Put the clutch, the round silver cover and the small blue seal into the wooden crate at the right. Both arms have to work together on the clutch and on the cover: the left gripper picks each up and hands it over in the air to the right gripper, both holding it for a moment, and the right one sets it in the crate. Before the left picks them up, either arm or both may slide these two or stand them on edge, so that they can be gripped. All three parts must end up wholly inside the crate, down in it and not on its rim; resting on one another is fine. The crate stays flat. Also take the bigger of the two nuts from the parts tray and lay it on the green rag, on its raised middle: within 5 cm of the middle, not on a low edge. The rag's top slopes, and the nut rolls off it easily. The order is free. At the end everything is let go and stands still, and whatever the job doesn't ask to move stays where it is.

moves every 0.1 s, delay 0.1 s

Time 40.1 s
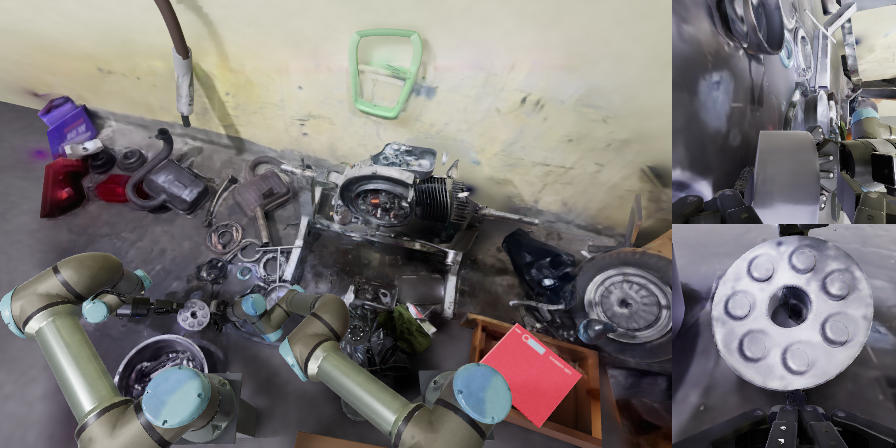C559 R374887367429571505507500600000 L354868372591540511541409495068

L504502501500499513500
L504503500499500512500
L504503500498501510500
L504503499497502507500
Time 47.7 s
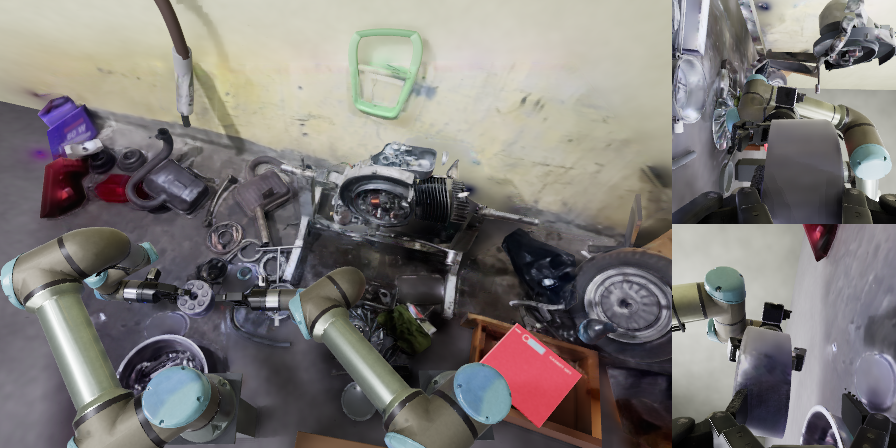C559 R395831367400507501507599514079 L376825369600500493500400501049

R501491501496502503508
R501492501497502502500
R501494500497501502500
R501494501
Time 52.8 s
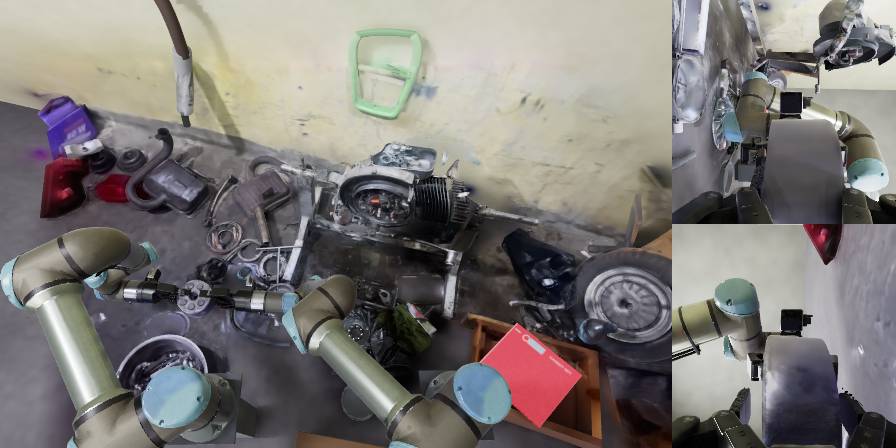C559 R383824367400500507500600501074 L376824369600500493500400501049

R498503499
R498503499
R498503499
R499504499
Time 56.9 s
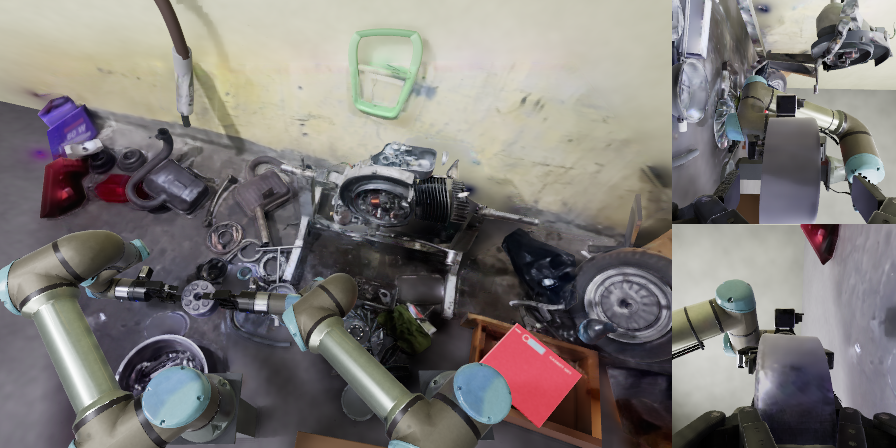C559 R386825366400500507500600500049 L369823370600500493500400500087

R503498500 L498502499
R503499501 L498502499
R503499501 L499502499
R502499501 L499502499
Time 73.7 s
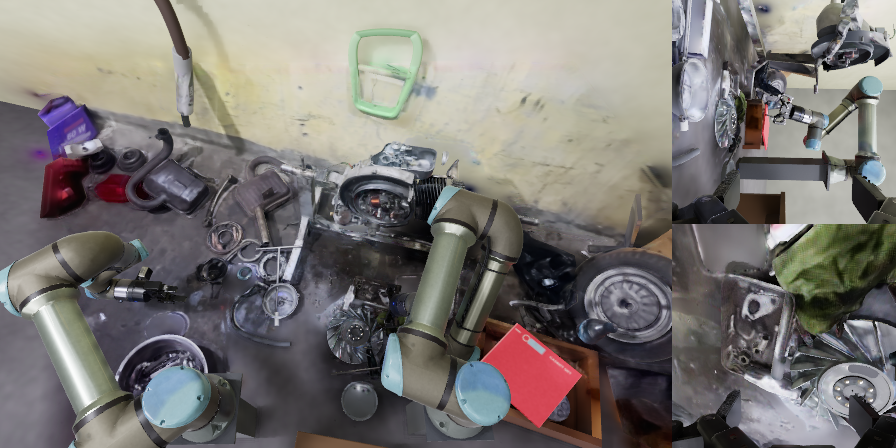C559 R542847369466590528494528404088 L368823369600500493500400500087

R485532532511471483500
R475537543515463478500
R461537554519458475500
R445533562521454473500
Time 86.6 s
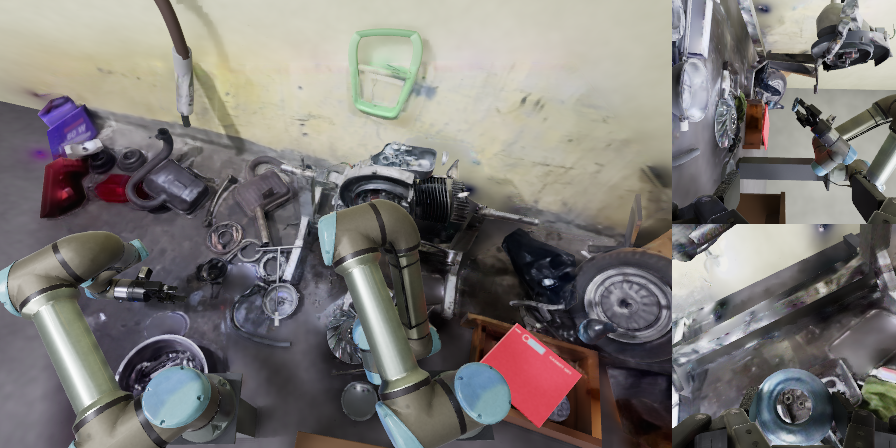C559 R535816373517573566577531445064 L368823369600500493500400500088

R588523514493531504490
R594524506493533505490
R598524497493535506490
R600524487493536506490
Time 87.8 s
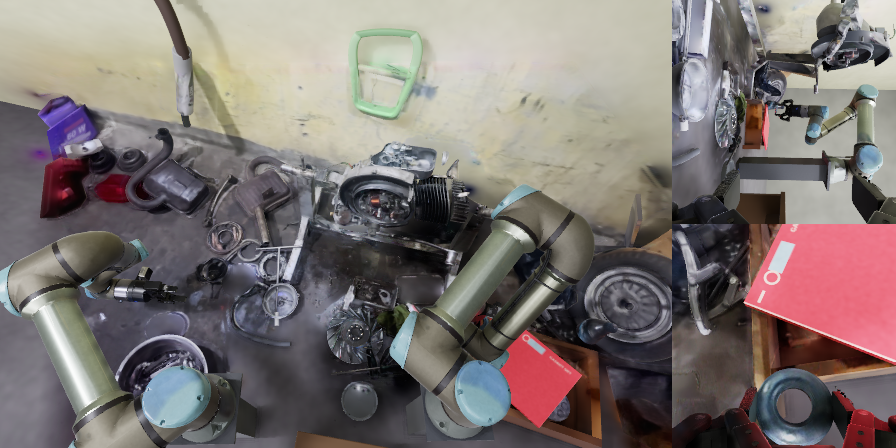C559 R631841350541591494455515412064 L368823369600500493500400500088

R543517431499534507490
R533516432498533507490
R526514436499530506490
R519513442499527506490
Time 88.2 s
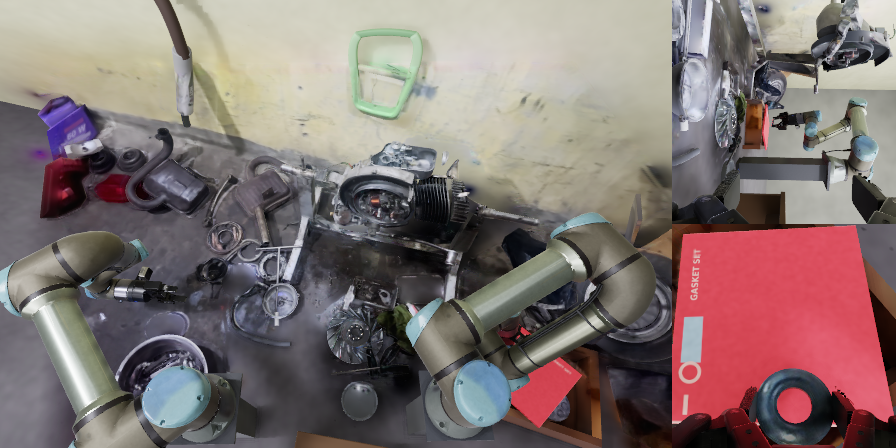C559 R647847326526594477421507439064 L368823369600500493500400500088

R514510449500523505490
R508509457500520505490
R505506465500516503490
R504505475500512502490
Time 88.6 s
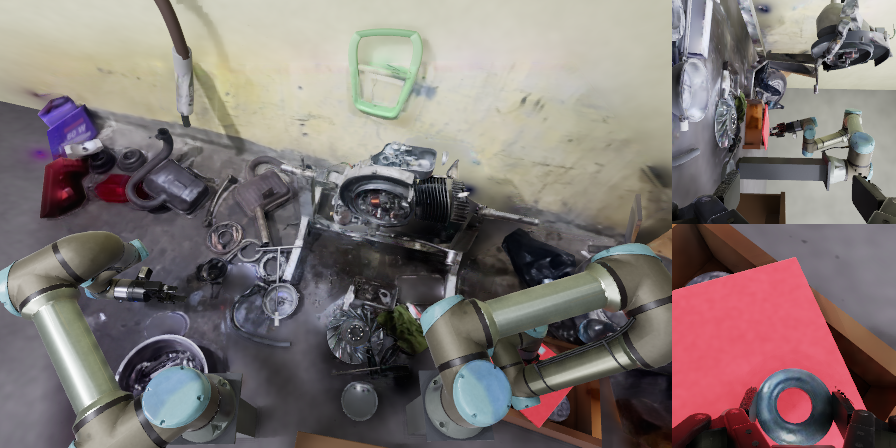C559 R652851308513595471407501464064 L368823369600500493500400500088

R502503485500507501490
R500502493500503501490
R499501498
hold
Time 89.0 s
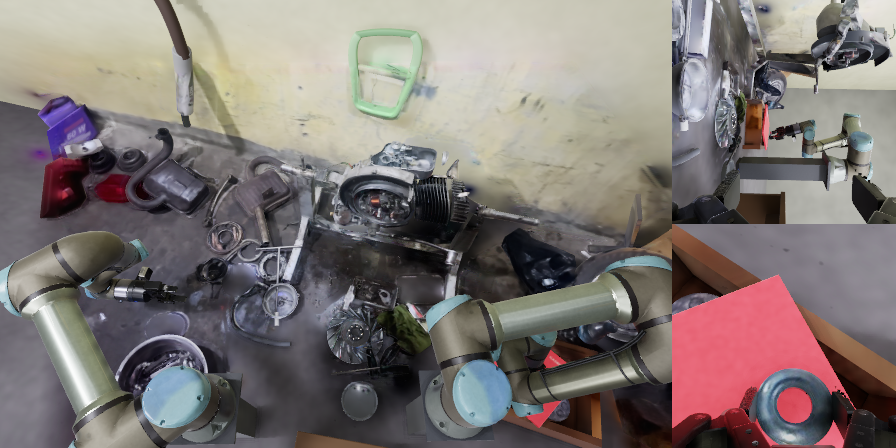C559 R653851303509595470404500472064 L368823369600500493500400500088

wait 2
R499507500
R499513500
R500517500
R500517500
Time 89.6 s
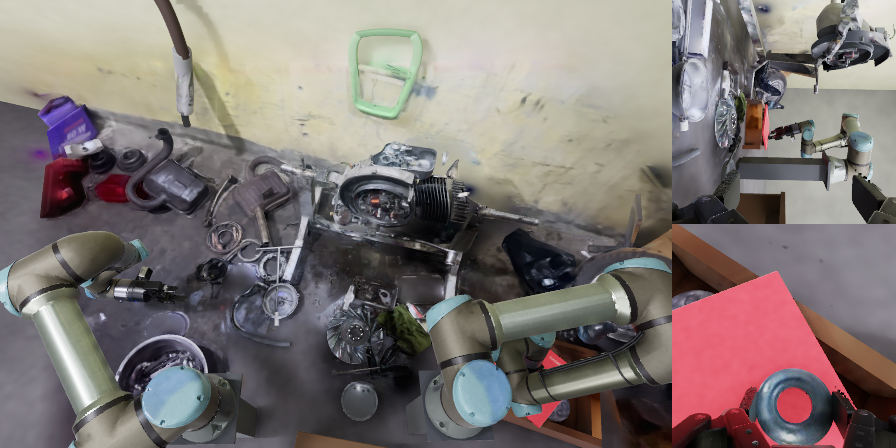C559 R653854303509595470404500472064 L368823369600500493500400500088

R500514500
R500514500
R500515500
R500517500
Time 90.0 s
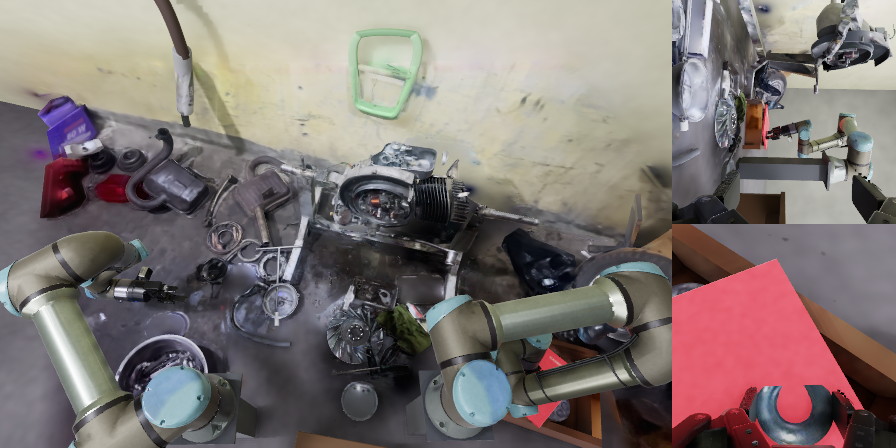C559 R653859303509595470404500472064 L368823369600500493500400500088

R500517500
R500517500
R500517500
R500512500
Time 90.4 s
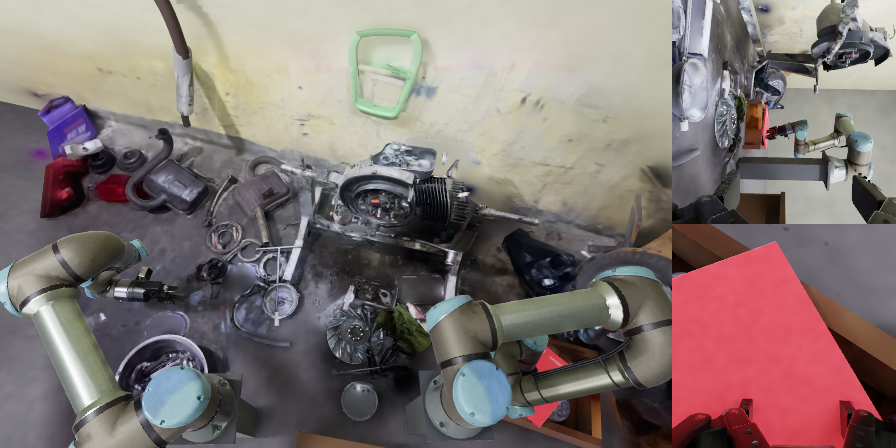C559 R653865303509595470404500472064 L368823369600500493500400500088

R500512500
R500514500
R500518500
R500517500
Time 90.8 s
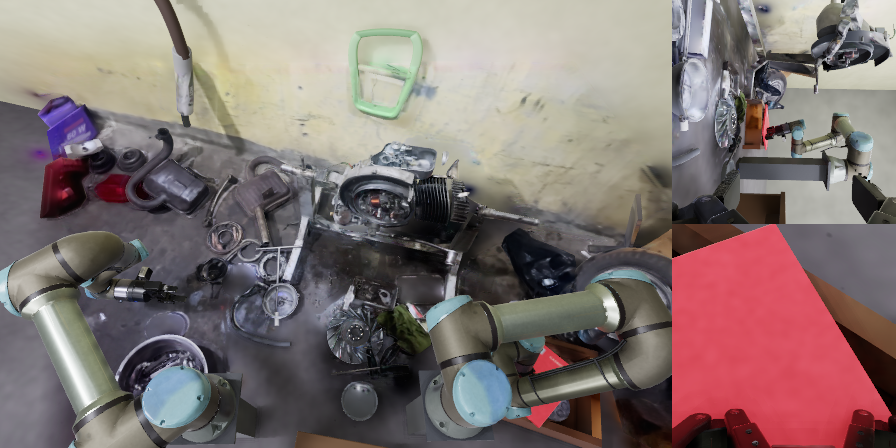C559 R653870303509595470404500472064 L368823369600500493500400500088

R500515500
R500515500
R500515500
R500515500
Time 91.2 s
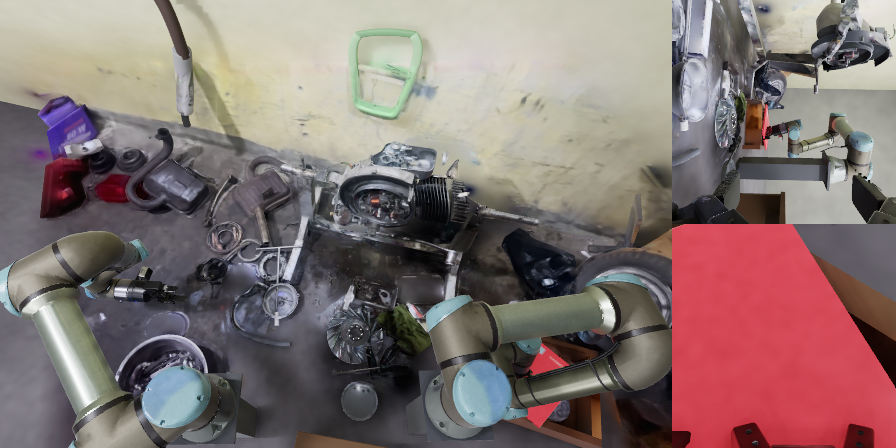C559 R653876303509595470404500472064 L368823369600500493500400500088

R499514500
R500513500
R499510500
R500507500
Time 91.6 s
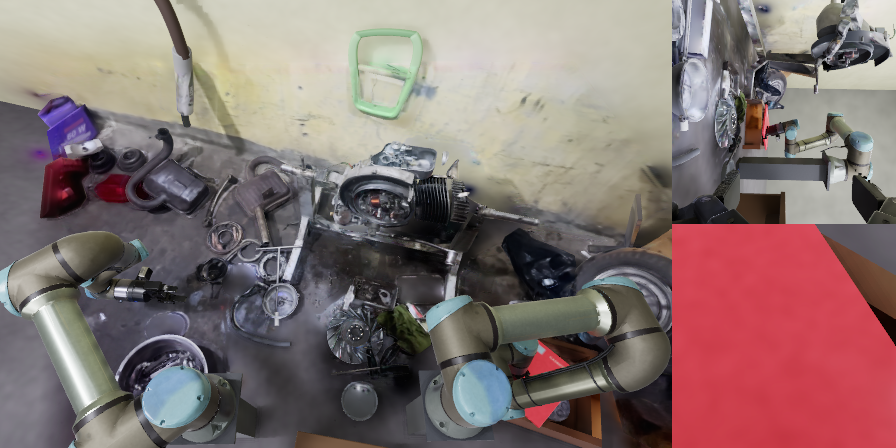C559 R653880303509595470404500472064 L368823369600500493500400500088

R499505500
R500504500
R499502500
hold
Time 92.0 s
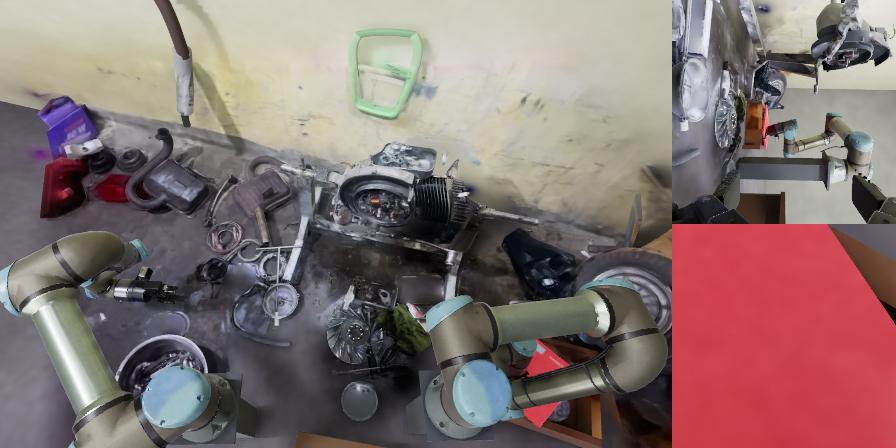C559 R653882303509595470404500472064 L368823369600500493500400500088

R500500500500500500514
R500500500500500500513
R500500500500500500513
R500500500500500500509
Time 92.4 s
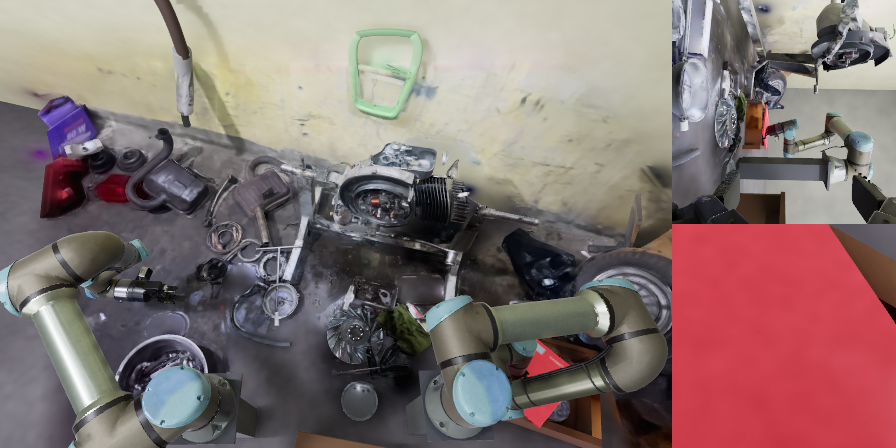C559 R653882303509595470404500472072 L368823369600500493500400500088

hold
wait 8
R500494500
R500488500
R501470500
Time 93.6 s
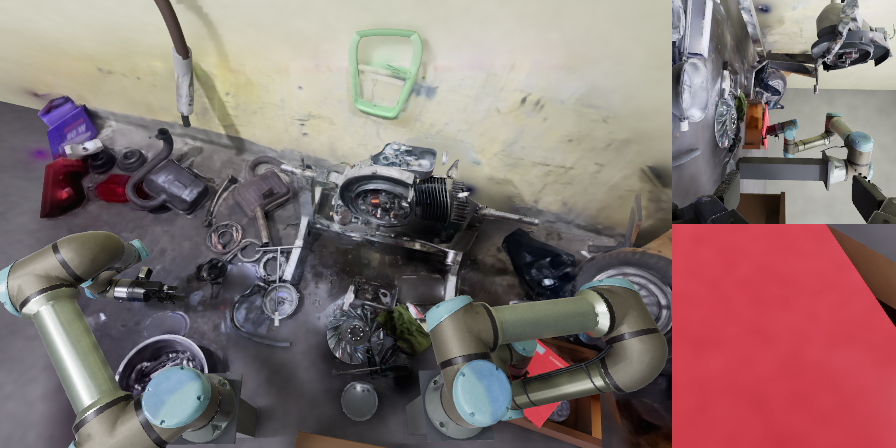C559 R652881303508595470404500472076 L368823369600500493500400500088

R502457500
R502443500500500500460
R502439500500500500460
R502439500500500500460
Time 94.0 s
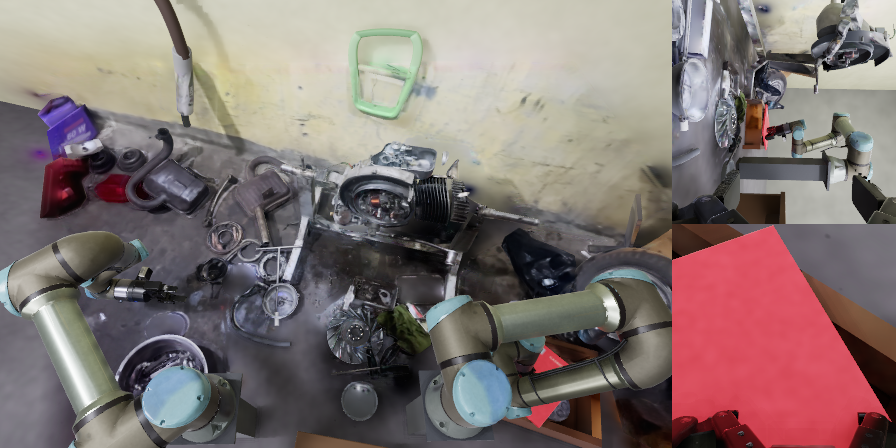C559 R652866303508595470404499472069 L368823369600500493500400500088

R502442500500500499460
R501452500500500499460
R501459500500500500465
R501477500500500500478
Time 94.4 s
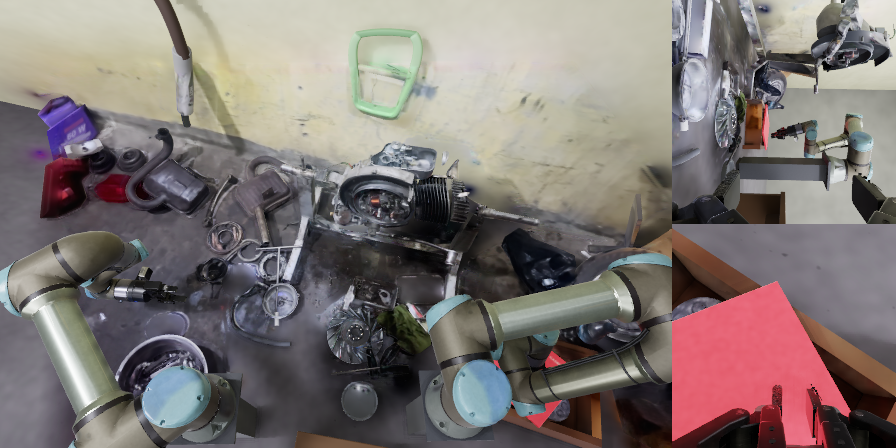C559 R653846303509595470404500472015 L368823369600500493500400500088

R501489500500500500493
hold
hold
hold
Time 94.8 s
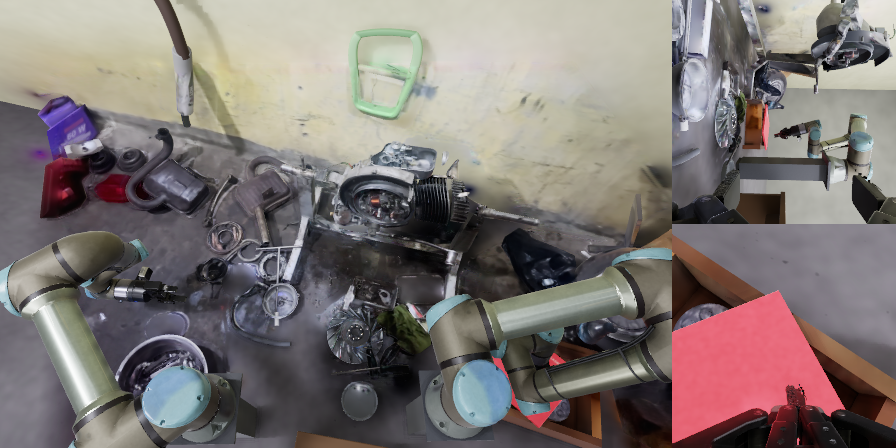C559 R653842303509595470404500472000 L368823369600500493500400500088

hold
L502502500
L507508502501501503500
L515518504502503506500
L522526507503505510500
L526530510504506512500
L530531512504506514500
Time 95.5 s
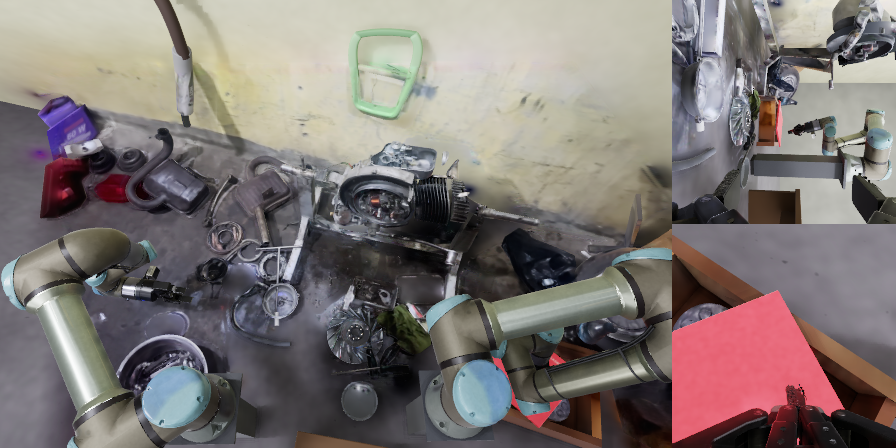C559 R653842303509595470404500472000 L374830371599509489508400498088

L532531514505506514500
L532528515506505514500
L530525515507505513500
L528520514506503512500
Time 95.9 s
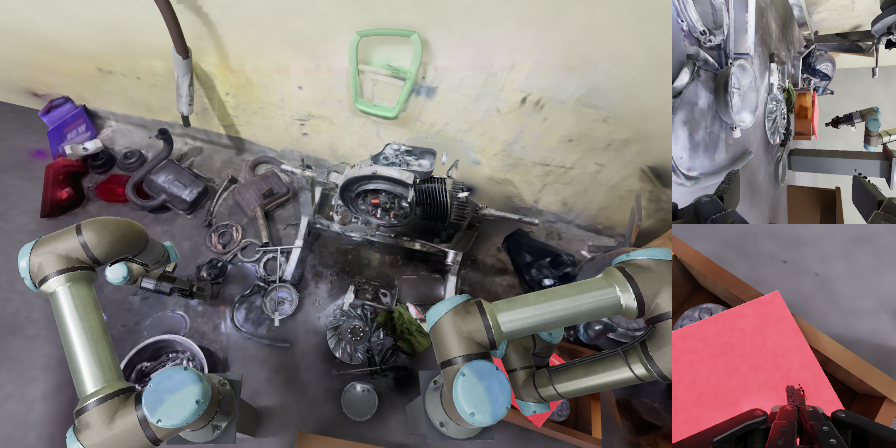C559 R653842303509595470404500472000 L385842376595527483525404491088

L524515512506503509500
L519510509505502507500
L512505507503501504500
L506502504
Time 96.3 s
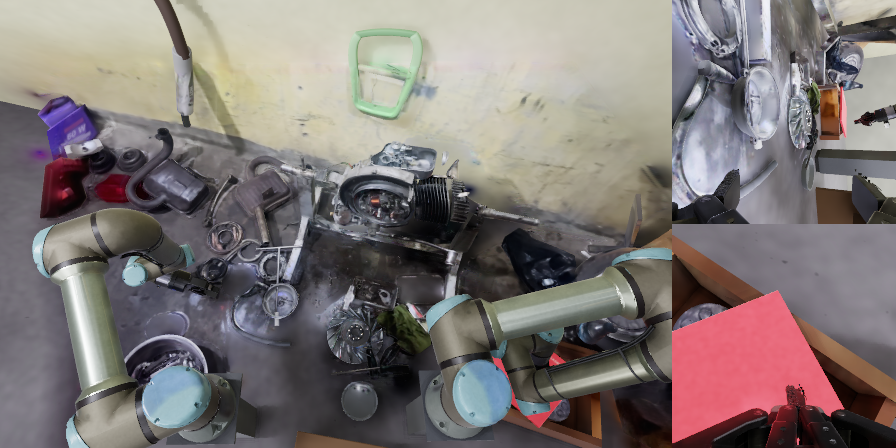C559 R653842303509595470404500472000 L393847380591538482536408484088

L502499502
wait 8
L500502500500501501500
L503506499499501503500
L507512498498502506500
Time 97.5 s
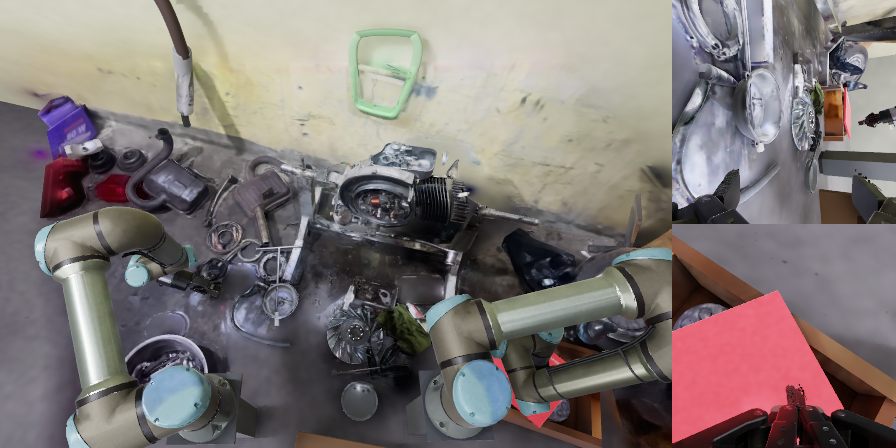C559 R653842303509595470404500472000 L394847381590540482537409483088

L511517497497503509500
L514523496496503512500
L516527496496503514500
L518530496496502516500
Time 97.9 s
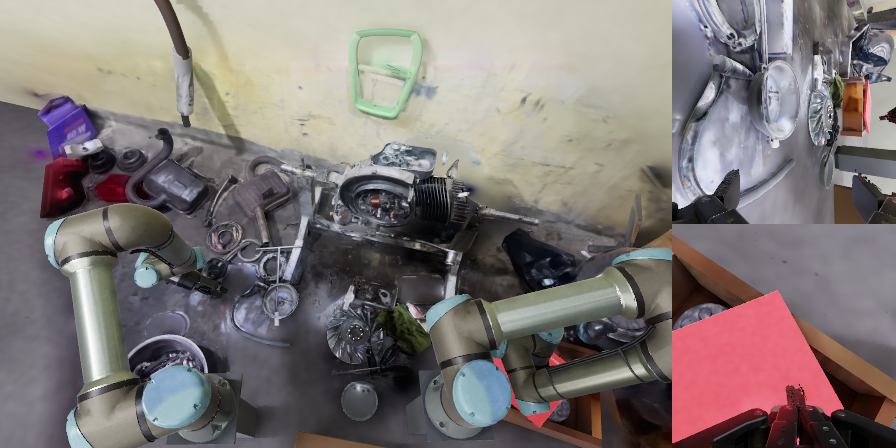C559 R653842303509595470404500472000 L398853380584549478547413485088

L519530498497501518500
L519530500497499520500
L518528502498497521500
L518526505500495521500
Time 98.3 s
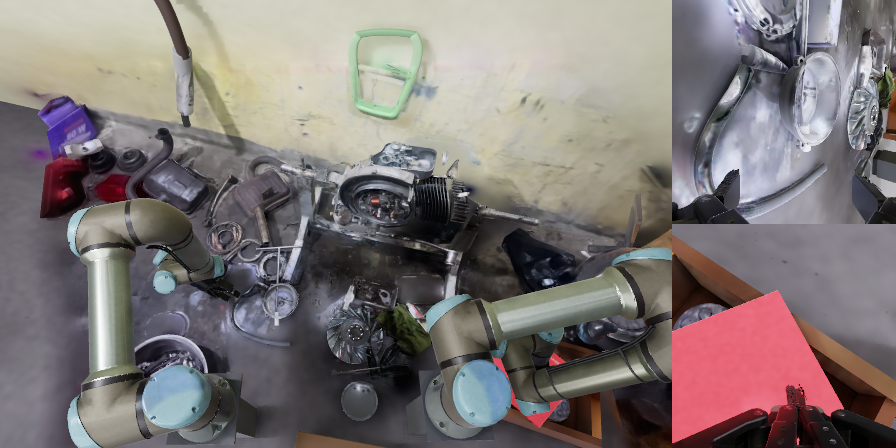C559 R653842303509595470404500472000 L404864381571566475566426489088

L518522507502493520500
L518518509503492519500
L517514510504491517500
L516509511506490515500
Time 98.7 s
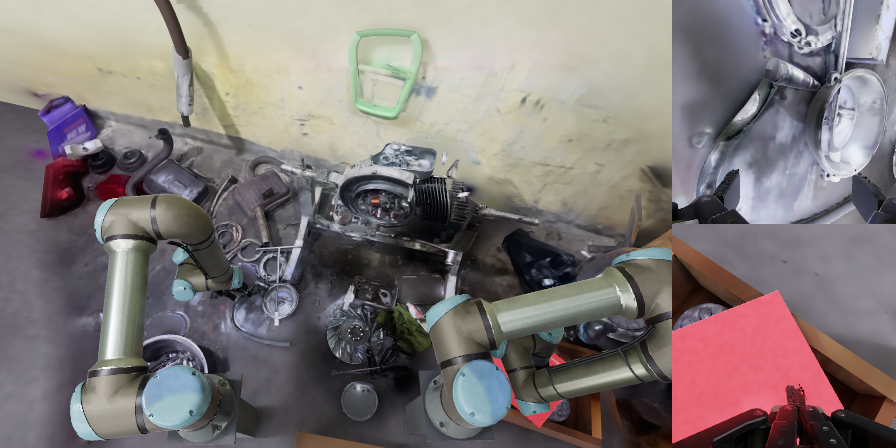C559 R653842303509595470404500472000 L411871384554582482583444494088

L515505511507489512500
L514501511507489510500
L513500509506490508500
L511499508505492506500
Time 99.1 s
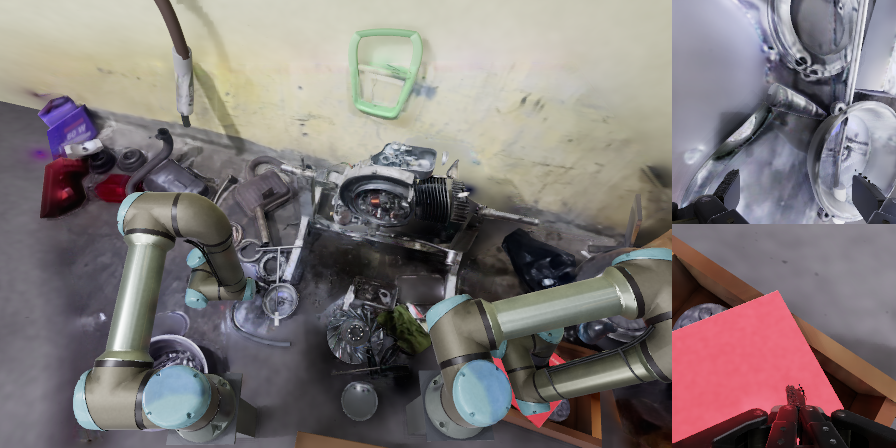C559 R653842303509595470404500472000 L416872389542591496591458502088

L508499505504494504500
L504499503502496502500
hold
L500501498
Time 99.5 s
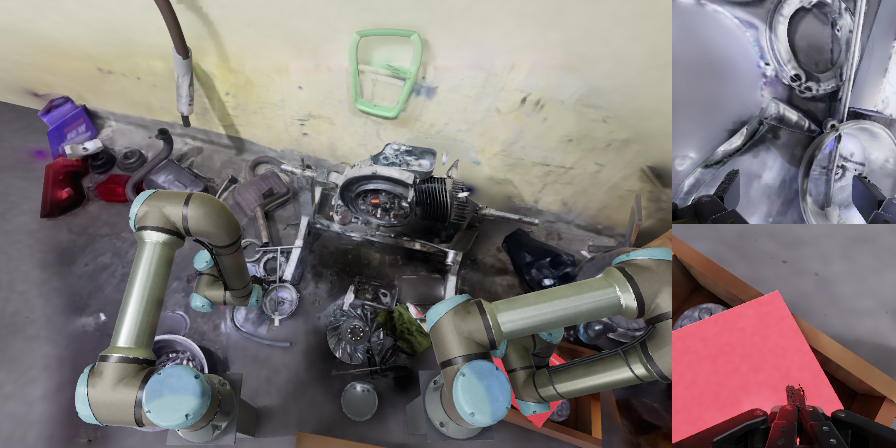C559 R653842303509595470404500472000 L419871392538593503592462506088

L500501498
L500501498
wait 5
R500500502501499500500
R499502508501496501500
R496504518502490502500
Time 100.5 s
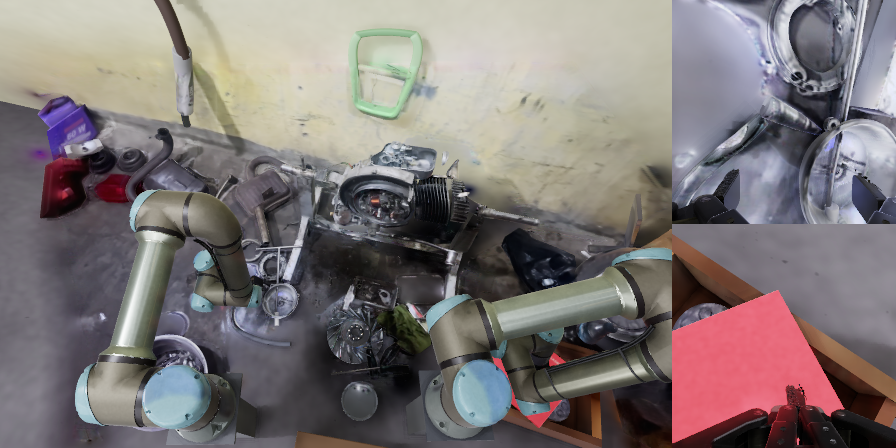C559 R653842303509595470404500471000 L419871391538593503592462507088

R492508528503484504500
R489510537505479505500
R485511544506474505500
R479512551506469506500
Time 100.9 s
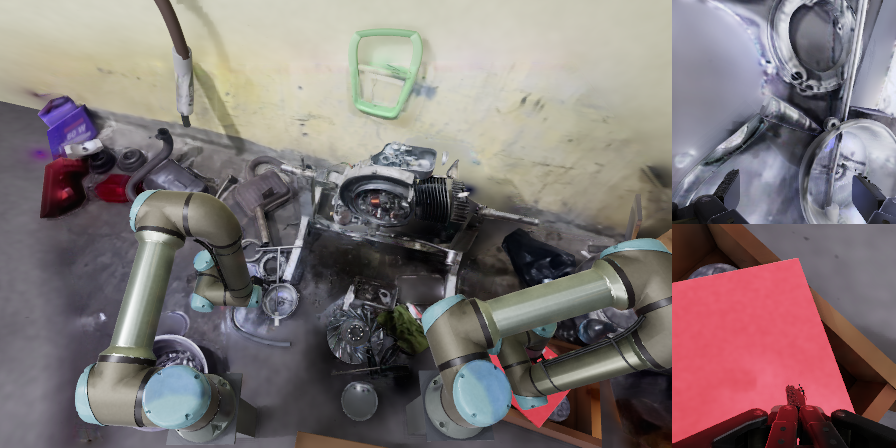C559 R649845313509597476412497452000 L419871391538593503592462507088

R473513556507465506500
R467515561507462507500
R459515563508459508500
R451515564508456508500
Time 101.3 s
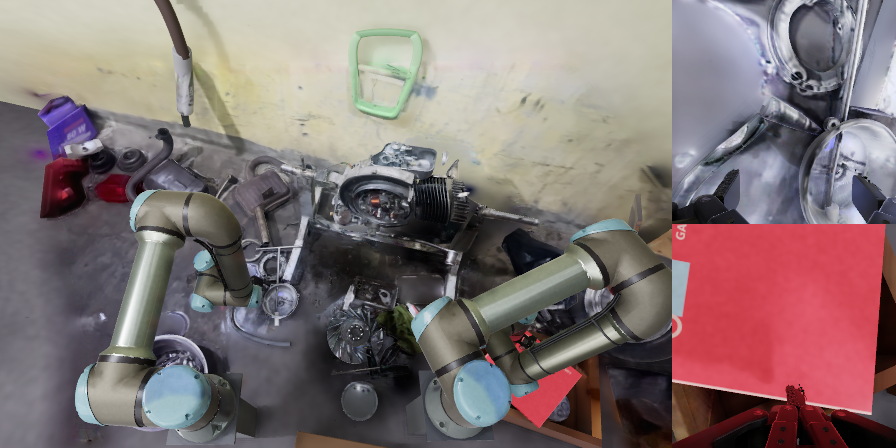C559 R638850333509599488441496419000 L419871391538593503592462507088

R443514562509453508500
R436514560510451507500
R429512557510450507500
R423511552511450507500
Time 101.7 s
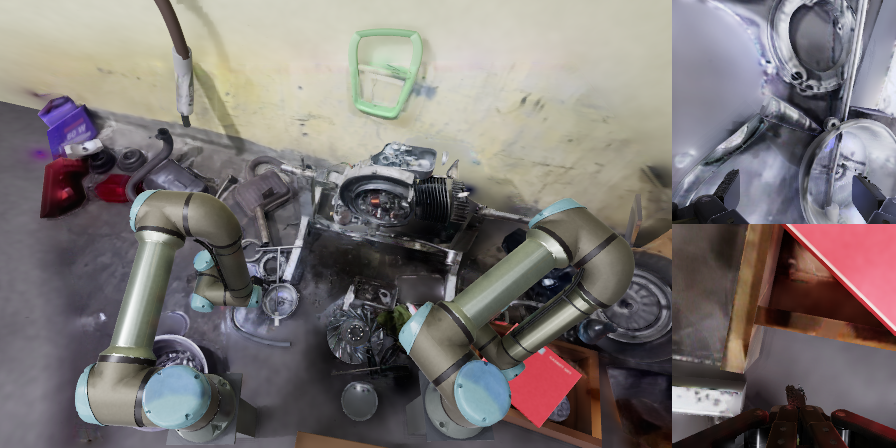C559 R617855354501600502496503400000 L419871391538593503592462507088

R417510545511450507500
R413509537512450507500
R411508530512450507500
R410506522513451507500
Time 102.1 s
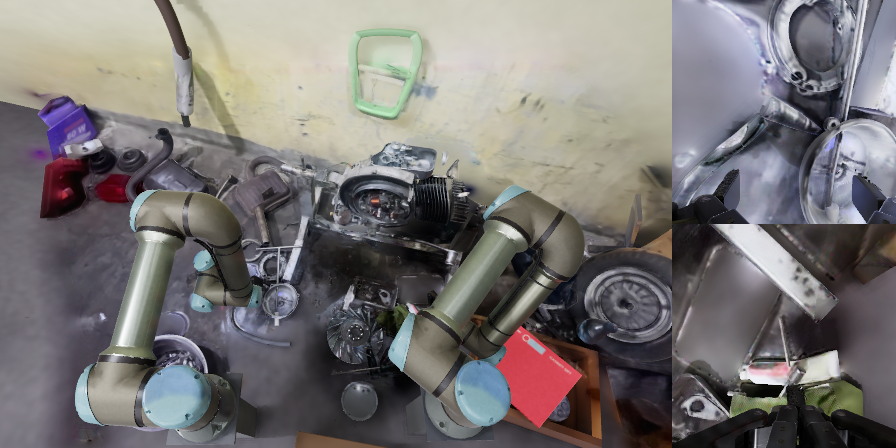C559 R586858369486598512555518418000 L419871391538593503592462507088

R411505514513453507500
R413503506513456506500
R417502501513458506500
R422501495512461506500
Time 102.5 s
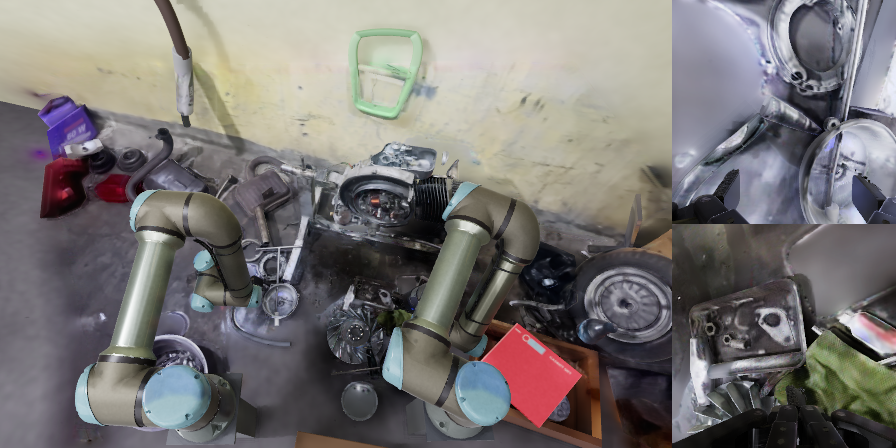C559 R554860372469594515587534465000 L419871391538593503592462507088

R429500491512464506500
R436500487511468506500
R444499486510472506500
R453499486508476505500
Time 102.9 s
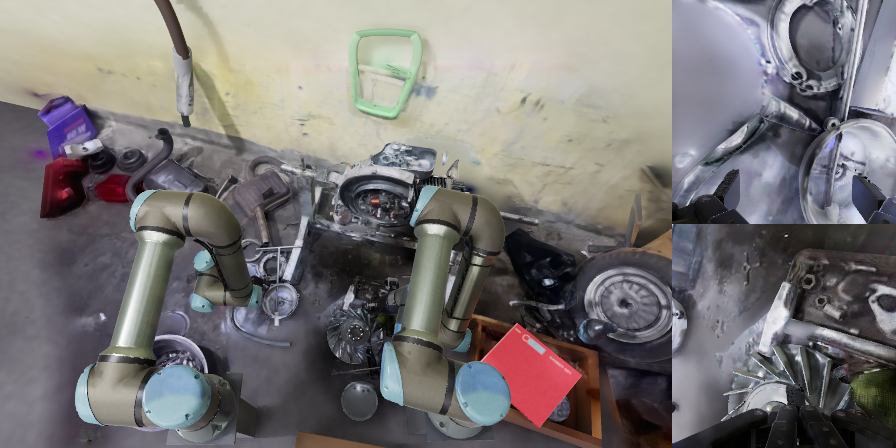C559 R529860368456589511590543510000 L419871391538593503592462507088

R463499487506481504500
R473500490505486503500
R484500494503492502500
R493500497502496501500
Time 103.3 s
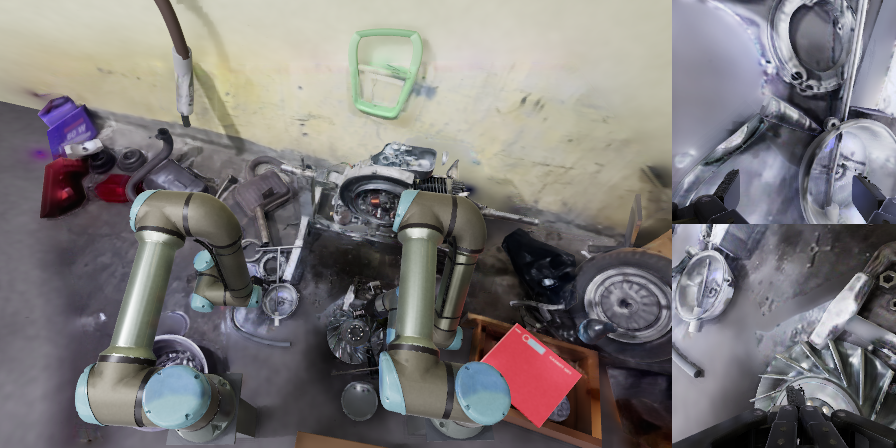C559 R517860363449586507582546533000 L419871391538593503592462507088

R498499500
hold
hold
hold
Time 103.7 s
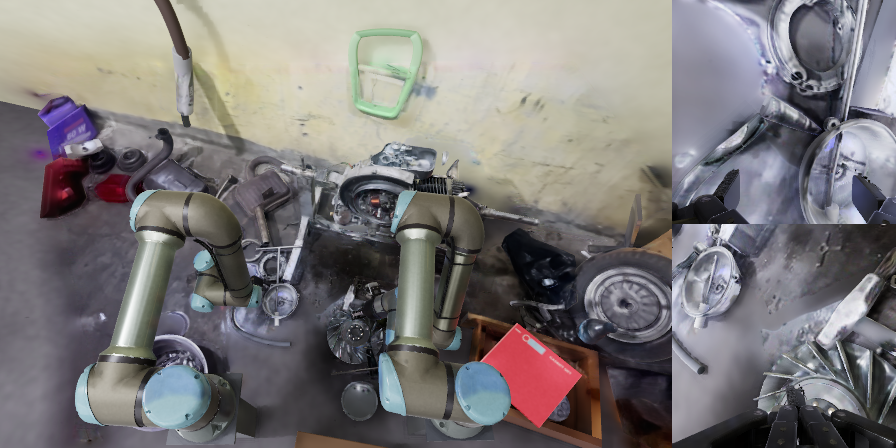C559 R516860362449586507581546536000 L419871391538593503592462507088

R496503504502497500500
R485511515508489501500
R469522529516478502500
R451531538524468503500
R436534541529462504500
R424532539532459505500
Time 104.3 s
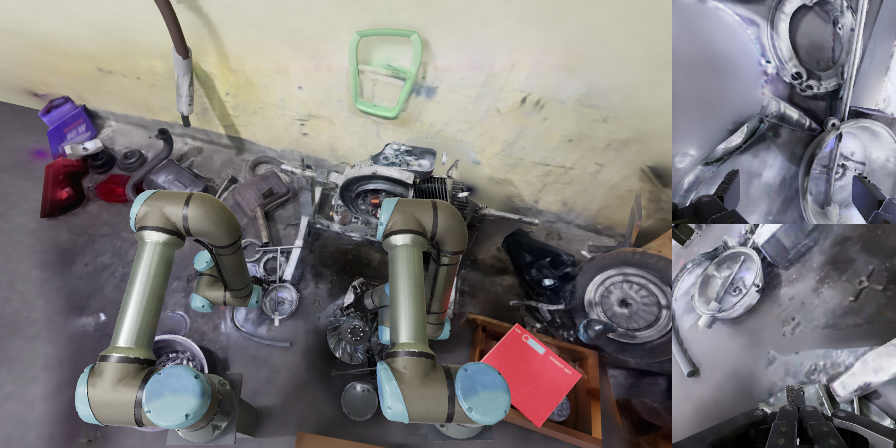C559 R503867373444582509565537566000 L419871391538593503592462507088

R420526532532459506500
R423520523529463506500
R435514514523470505500
R456508507515481503500
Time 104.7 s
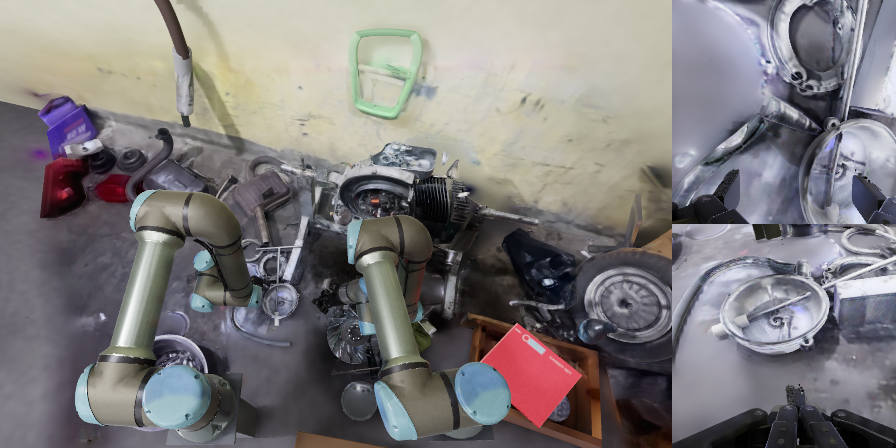C559 R475876383432573509522509597000 L419871391538593503592462507088

R480504502507491502500
R495501500502498501500
hold
hold
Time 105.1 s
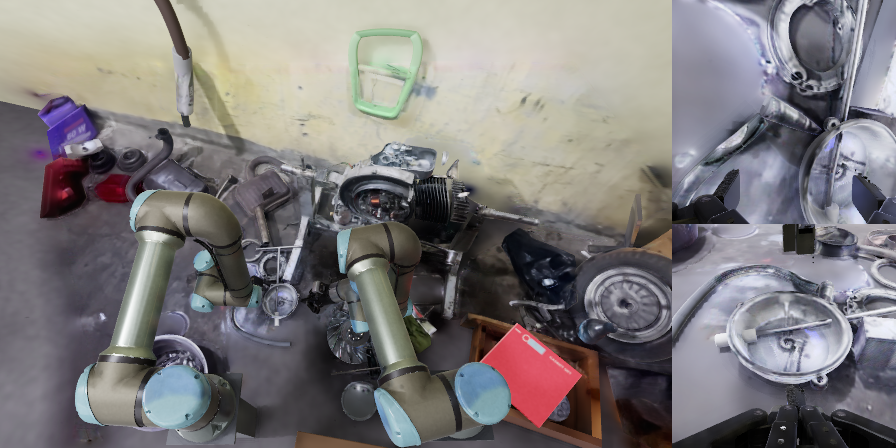C559 R467877384429570507510500599000 L419871391538593503592462507088

hold
hold
R499502500 L500503500500500500460
R498504500 L501505500500500500460
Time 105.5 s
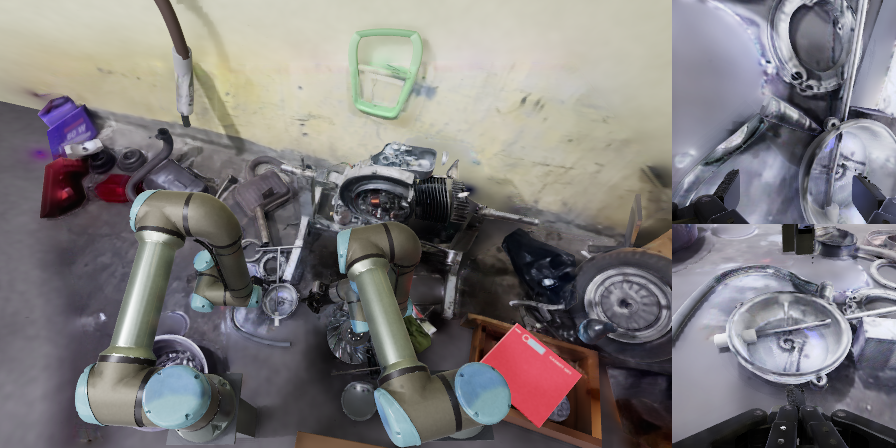C559 R467878384429570507510500599000 L419871391538593502592462507087

R496507500 L502510499500500500460
R496508500 L504512499500500500467
R497506500 L503509499500500500482
R497505500 L503508500500500500489
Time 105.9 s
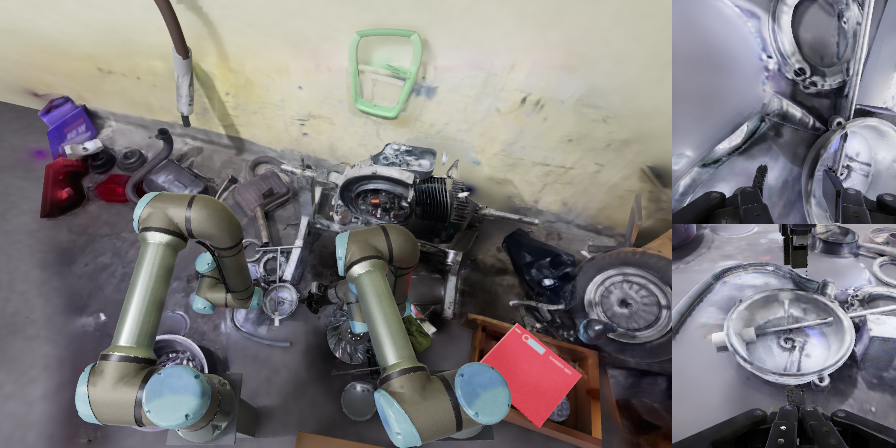C559 R466880384429570507510500599000 L419875391538593502592462507042

R496506500 L502508500
R496507500 L502510499
R496506500 L502509499
R497505500 L502509499
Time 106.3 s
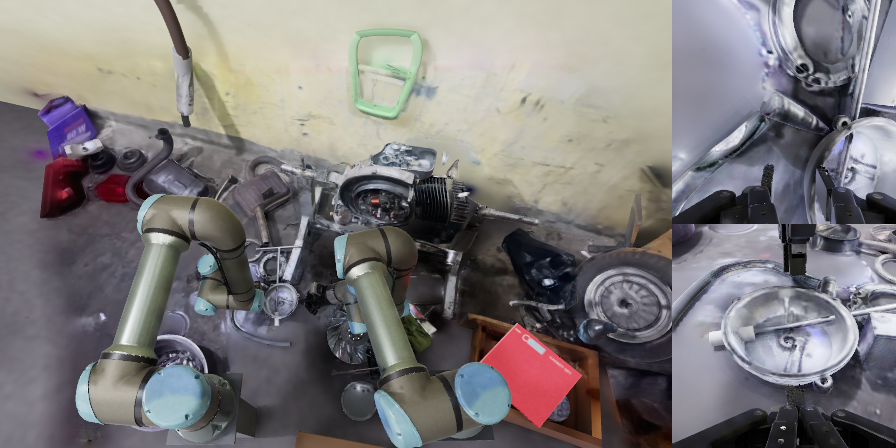C559 R465882384429570507510500599000 L420878390538593502592462507036

R496505500 L503509500
R498505500 L502507500
R497505500 L502506500
R498504500 L501505500
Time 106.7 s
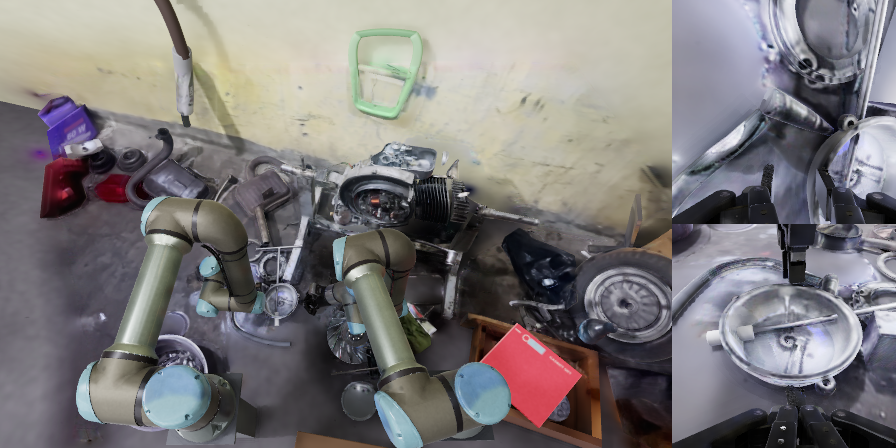C559 R464883384429570507510500599000 L421880390538593502592462507036

R498504500 L502505500
R498503500 L501505500
R498503500 L502505500
R498502500 L501504500
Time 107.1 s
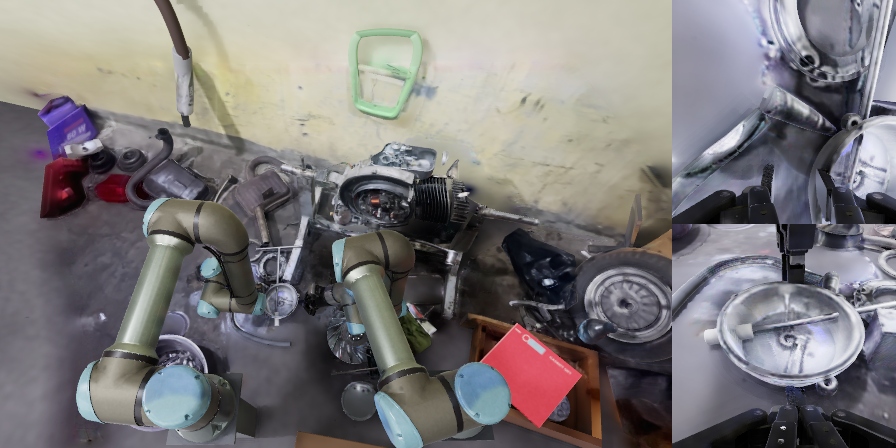C559 R463884384429570507510500599000 L422882390538593502592462507036

R499503500 L501503500
R499503500 L501503501
R499503499 L501503501
R499502499 L502502501
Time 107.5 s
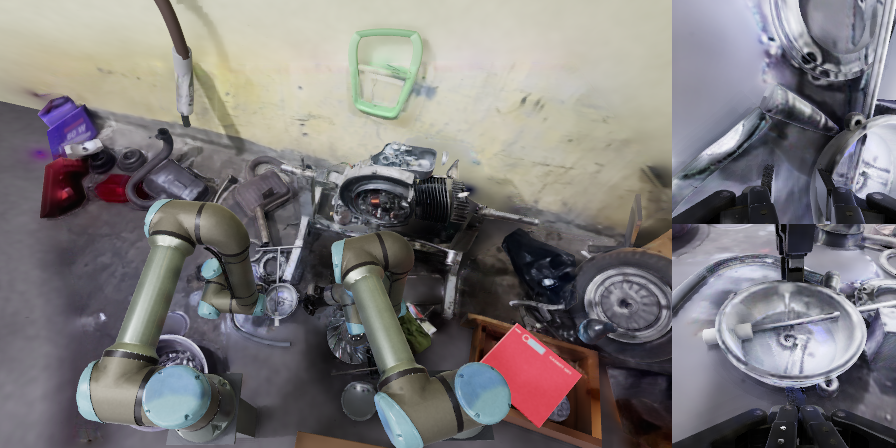C559 R462885384429570507510500599000 L422884390538593502592462507036

R498502500 L501502500
R498501501 L502502500
R498502500 L502502500
L502501501
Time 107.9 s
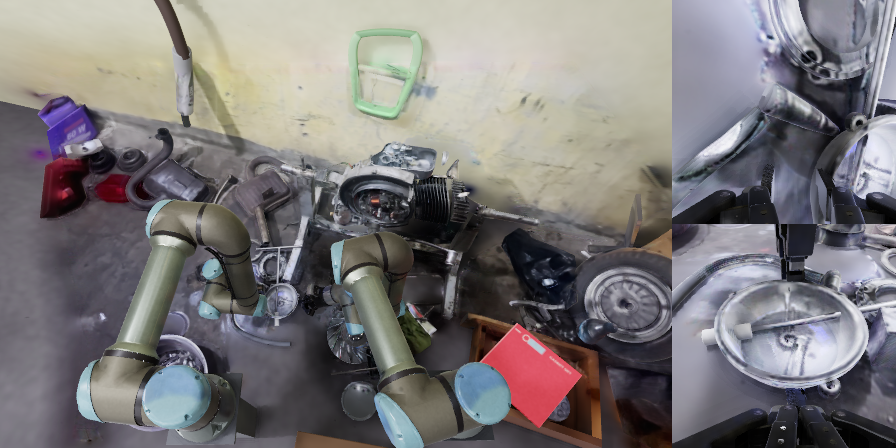C559 R462886384429570507510500599000 L423884389538593502592462507036

R499502500 L501501501
R498501501 L501501501
R498501500
R498502500 L502501501
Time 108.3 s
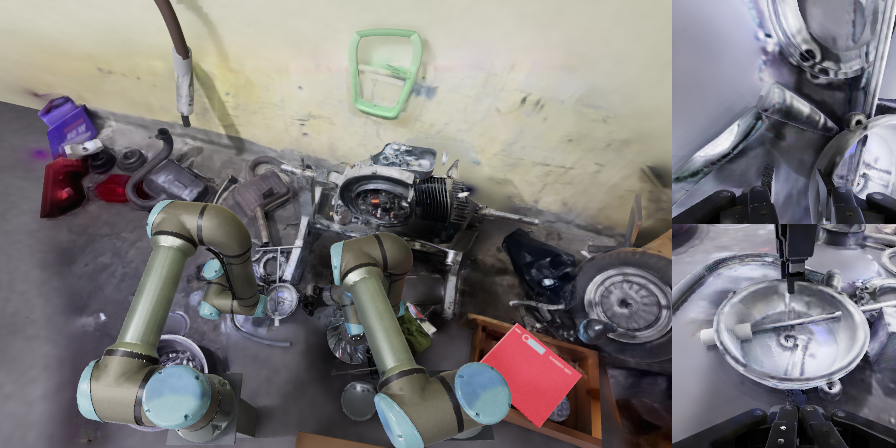C559 R461886384429570507510500599000 L423885389538593502592462507036

R499502500
R499502500
hold
R499501500
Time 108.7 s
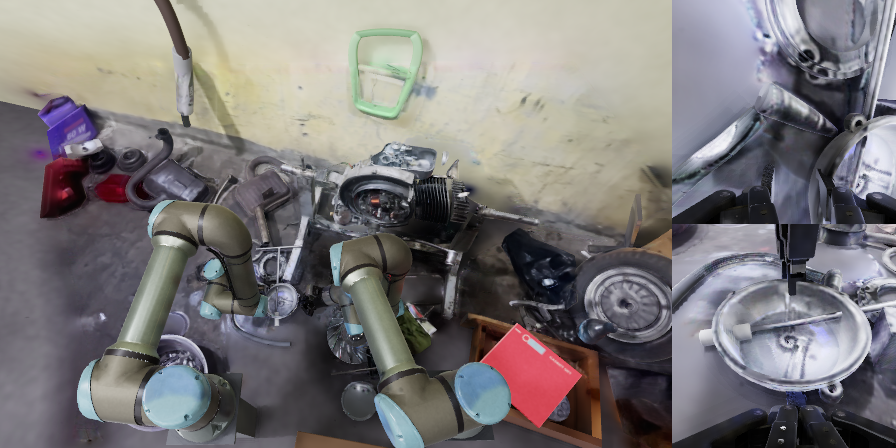C559 R461887384429570507510500599000 L423885390538593502592462507036

hold
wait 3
R500501500
R500502500
hold
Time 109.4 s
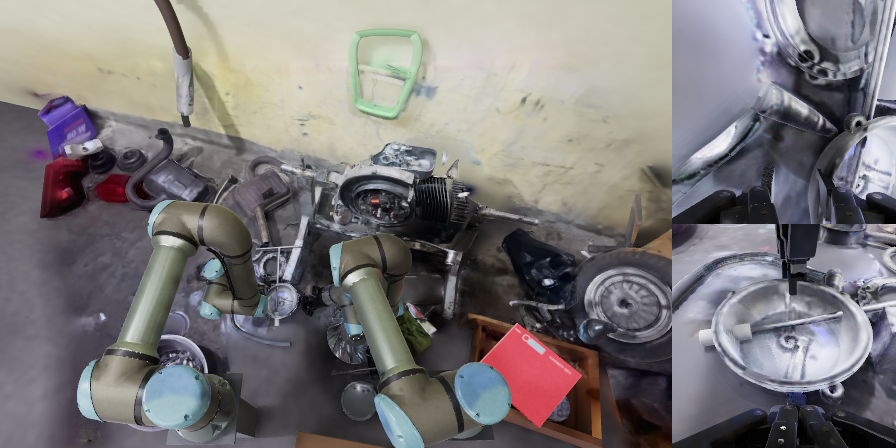C559 R460887384429571507510500599000 L424885390538593502592462507036

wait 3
L501500499
L502500499
L503500499
hold
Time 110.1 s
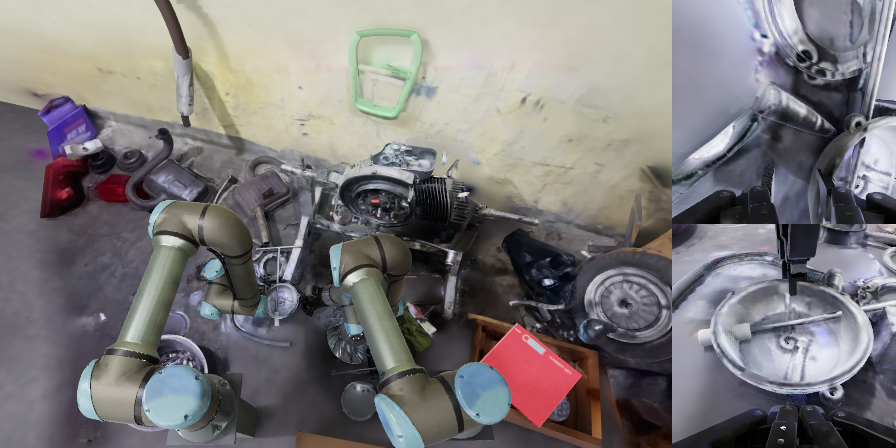C559 R460887384429570507510500599000 L424885390538593502592462507036

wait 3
L500500499
L501500500
L502500500
L502500500
L502500500
